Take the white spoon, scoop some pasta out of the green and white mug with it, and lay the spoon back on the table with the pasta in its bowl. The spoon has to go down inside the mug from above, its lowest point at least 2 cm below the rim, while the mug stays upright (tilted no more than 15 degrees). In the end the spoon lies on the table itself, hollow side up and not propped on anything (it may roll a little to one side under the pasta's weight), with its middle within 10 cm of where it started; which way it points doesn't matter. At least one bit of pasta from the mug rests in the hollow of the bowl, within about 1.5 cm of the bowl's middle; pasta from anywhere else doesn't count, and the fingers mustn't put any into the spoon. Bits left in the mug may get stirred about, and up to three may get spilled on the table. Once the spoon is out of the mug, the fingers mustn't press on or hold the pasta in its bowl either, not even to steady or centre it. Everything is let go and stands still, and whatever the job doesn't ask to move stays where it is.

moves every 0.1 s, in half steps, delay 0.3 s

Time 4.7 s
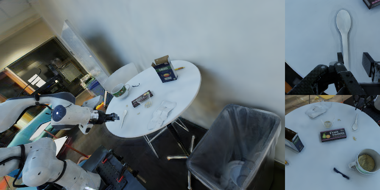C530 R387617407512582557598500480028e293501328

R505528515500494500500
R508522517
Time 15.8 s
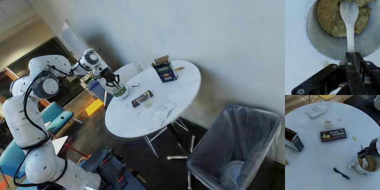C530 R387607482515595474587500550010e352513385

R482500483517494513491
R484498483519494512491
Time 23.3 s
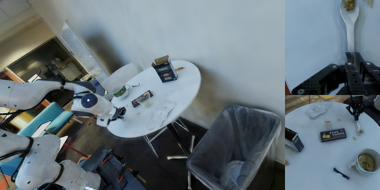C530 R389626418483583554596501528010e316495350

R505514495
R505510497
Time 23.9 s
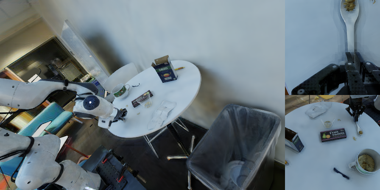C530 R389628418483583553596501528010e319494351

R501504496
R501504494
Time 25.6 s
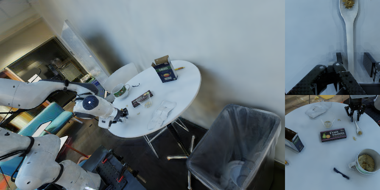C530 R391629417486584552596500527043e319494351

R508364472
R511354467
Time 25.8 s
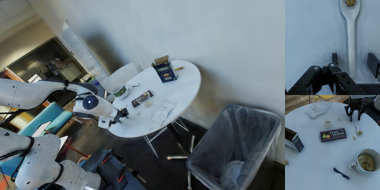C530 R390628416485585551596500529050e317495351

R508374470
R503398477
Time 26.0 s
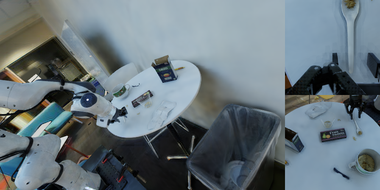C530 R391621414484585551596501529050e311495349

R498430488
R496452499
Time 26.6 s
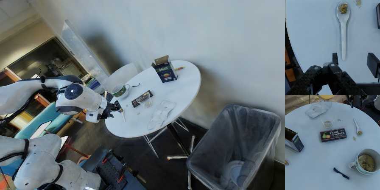C530 R393607408486585551596498528050e298498347

R499480506
R499488506
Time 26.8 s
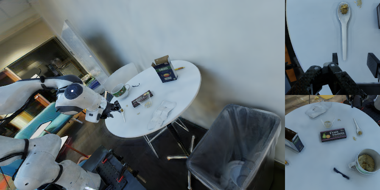C530 R392607408486585551596499528050e298498347

R499496504
hold
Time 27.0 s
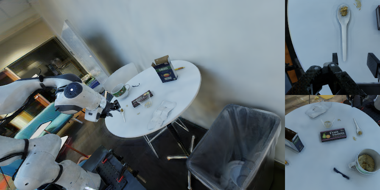C530 R393605409485584552596500528050e297498347

hold
R498502502
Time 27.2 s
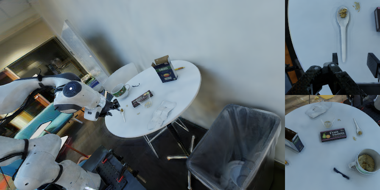C530 R393604409485584552596500527050e297498346

hold
hold
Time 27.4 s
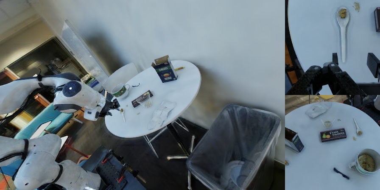C530 R393604409485584552596500528050e297498346

hold
hold
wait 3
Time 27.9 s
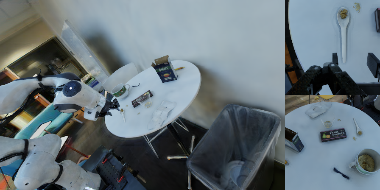C530 R392604409485584552596500528050e297498346

hold
hold
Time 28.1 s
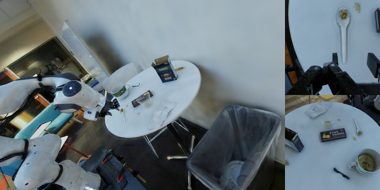C530 R392604409485584552596500528050e297498346

hold
hold
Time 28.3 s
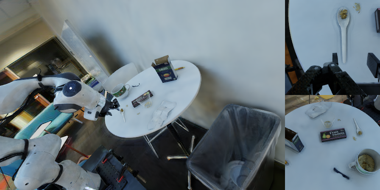C530 R392604409485584552596500528050e297498346

hold
hold
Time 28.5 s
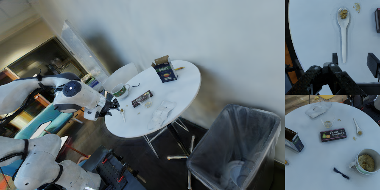C530 R392604409485584552596500528050e297498346

hold
hold
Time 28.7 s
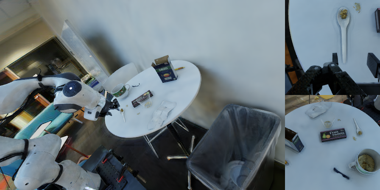C530 R392604409485584552596500528050e297498346

hold
hold
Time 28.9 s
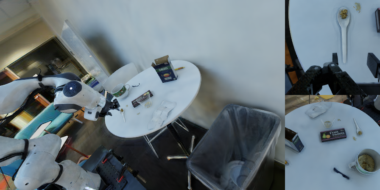C530 R392604409484584552596501528050e297498346

done
